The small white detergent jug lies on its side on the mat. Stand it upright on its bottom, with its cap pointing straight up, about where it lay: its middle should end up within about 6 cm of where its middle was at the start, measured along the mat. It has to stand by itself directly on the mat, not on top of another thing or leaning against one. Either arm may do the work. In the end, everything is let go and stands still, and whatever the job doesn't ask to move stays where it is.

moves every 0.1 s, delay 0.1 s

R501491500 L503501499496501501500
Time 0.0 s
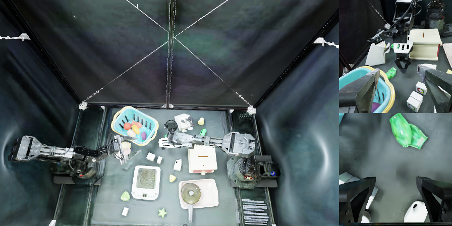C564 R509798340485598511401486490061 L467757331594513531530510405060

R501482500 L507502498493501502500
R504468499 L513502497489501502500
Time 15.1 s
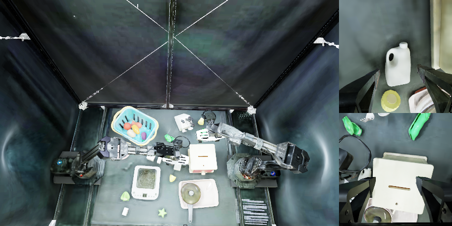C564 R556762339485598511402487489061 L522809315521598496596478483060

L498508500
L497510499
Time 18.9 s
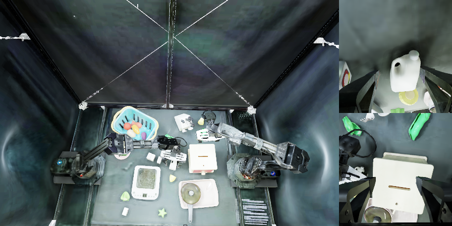C564 R556762339485598511402487489061 L513813314498595467598496481060

L503497504491499503500
L503497504495499501500
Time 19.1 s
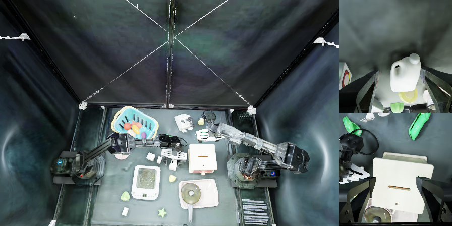C564 R556762339485598511402487489061 L513814315494592462598498481060

L503497503
L503496504
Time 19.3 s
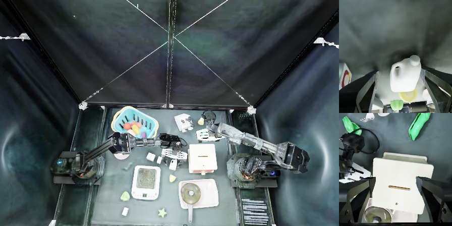C564 R556762339485598511402487489061 L513814315493591459598499481060

L503496504
L503496505
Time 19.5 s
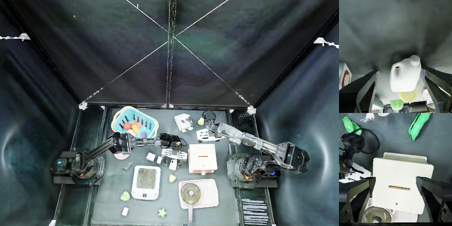C564 R556762339485598511402487489061 L513814315493591459598499481060

L503496505
L503496505
L503496505
L503496505
L503496505
L502497503
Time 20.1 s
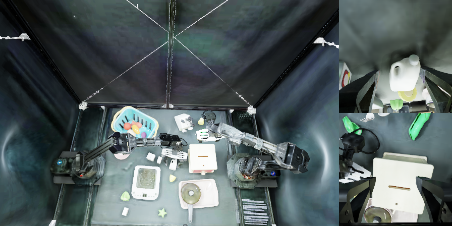C564 R556762339485598511402487489061 L513814315493591459598499481060

L502497503
L502497503
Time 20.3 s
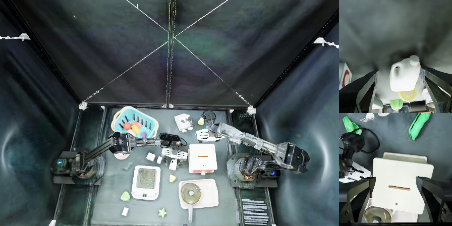C564 R556762339485598511402487489061 L514813315494591459598499482060

L502498502
L502498502
L502498502
L502498502
L501498502
L501499502
L501499501
L501499501
L501499501
L501499501
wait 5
L500500500500500500493
L500500500500500500493
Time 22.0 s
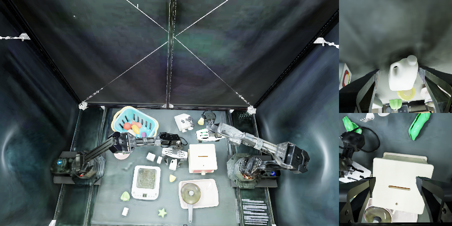C564 R556762339485598511402487489061 L514813316494591459598498482059

L500500500500500500486
L500500500500500500486
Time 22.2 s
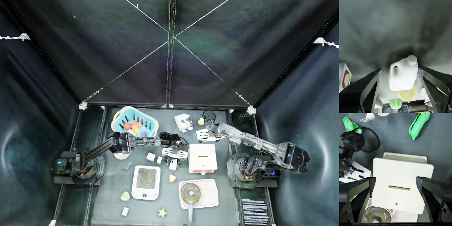C564 R556762339485598511402487489061 L514813316494591459598498482052

L500500500500500500486
L500500500500500500486
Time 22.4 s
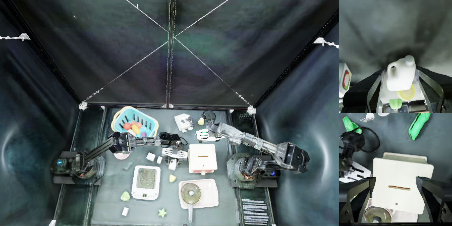C564 R556762339485598511402487489061 L514813316494591459598498482042

L500500500500500500486
L500500500500500500486
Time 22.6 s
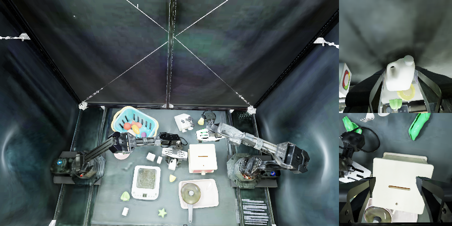C564 R556762339485598511402487489061 L514813315494591459598498482040

L500500500500500500493
L500500500500500500493
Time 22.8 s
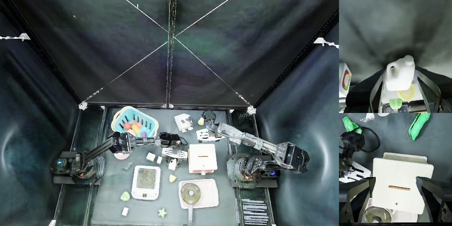C564 R556762339485598511402487489061 L514813315494591459598498482039

L499492500500500499493
L498485501501501497490
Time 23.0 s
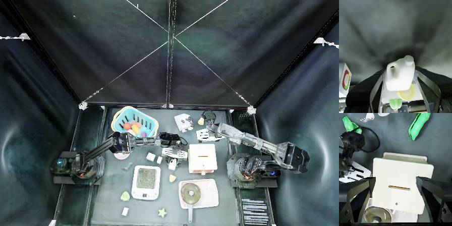C564 R556762339485598511402487489061 L514813315494591459598498482039

L499479502506503491490
L501473502510505485490
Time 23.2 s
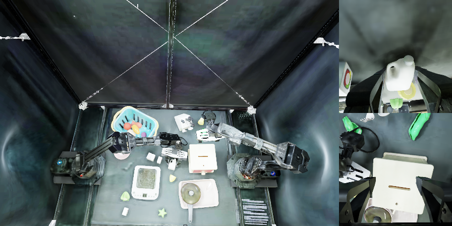C564 R556762339485598511402487489061 L514812316495591459598497481039

L503475502513508483490
L502481498514510483490
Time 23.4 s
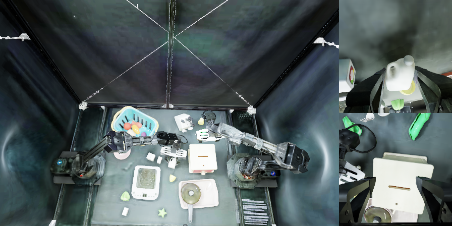C564 R556762339485598511402487489061 L514808318503594465597489478039

L502485496514511483490
L503486496514511483490
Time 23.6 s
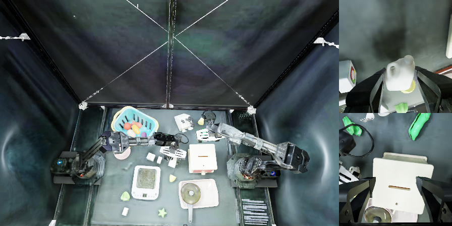C564 R556762339485598511402487489061 L515806318510596472594482472039

L504487498514511483490
L504488499514512484490
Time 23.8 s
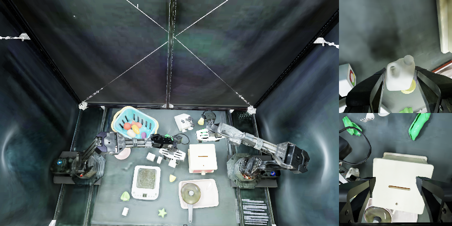C564 R556762339485598511402487489061 L515804318518596479590475464039

L505489499514513484490
L505490499514513484490
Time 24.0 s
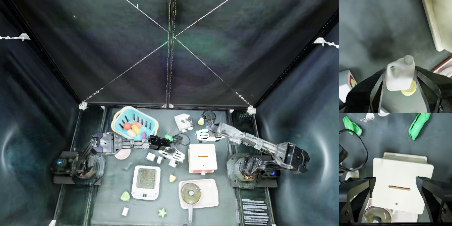C564 R556762339485598511402487489061 L516803319526595485585470456039

L506491498514513484490
L506490498515513484490
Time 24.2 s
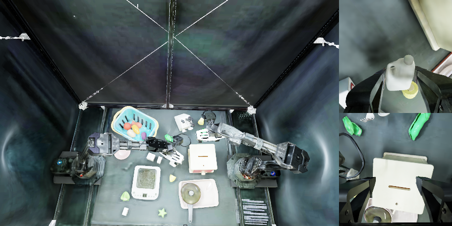C564 R556762339485598511402487489061 L518802319534594491578467448039

L506491498515514485490
L507491498515514485490
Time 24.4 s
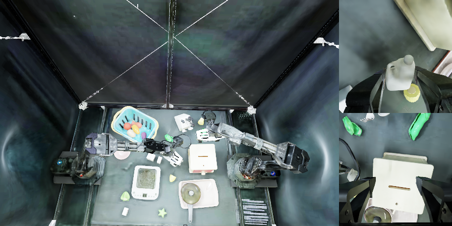C564 R556762339485598511402487489061 L519801320542591496571465439039

L507493498514514485490
L507494498514515485490
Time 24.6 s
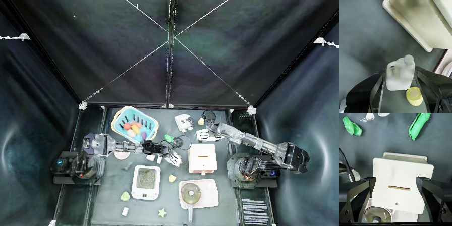C564 R556762339485598511402487489061 L520800320549587500563465431039

L507494498514515485490
L507494497514515485490
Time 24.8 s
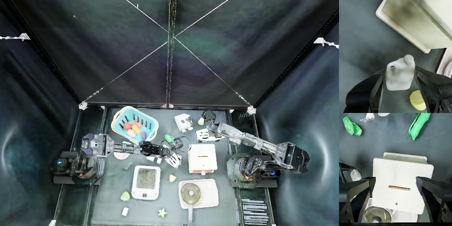C564 R556762339485598511402487489061 L522800321556583503554466423039

L507495497514515486490
L507496496514515486490
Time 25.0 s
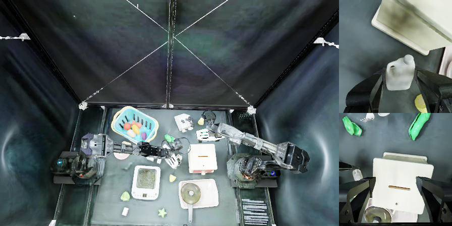C564 R556762339485598511402487489061 L523800322563577505545468416039

L506496496515516486490
L506498495515516486490
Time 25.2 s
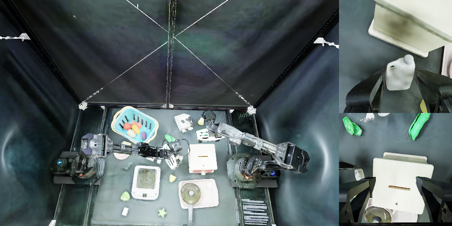C564 R556762339485598511402487489061 L525799322570571505535472411039

L506500496514515486490
L505504499513514486490
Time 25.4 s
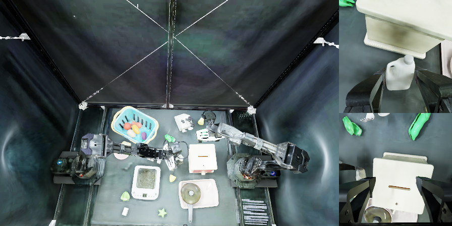C564 R556762339485598511402487489061 L526798321576564504523479405039

L503508499512513487490
L502510501512514487490
